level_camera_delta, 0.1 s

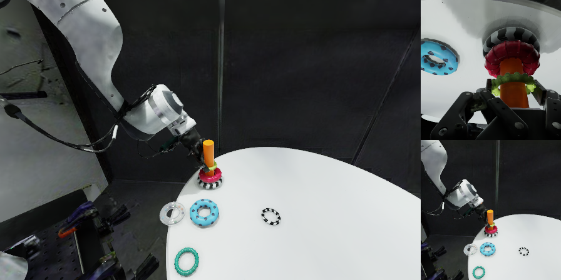R -8 387 503, 54 82 -18, 29 3 96, 65. Camera 473, -1 48 88, 100 1 0

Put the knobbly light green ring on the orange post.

R504511503502499500487
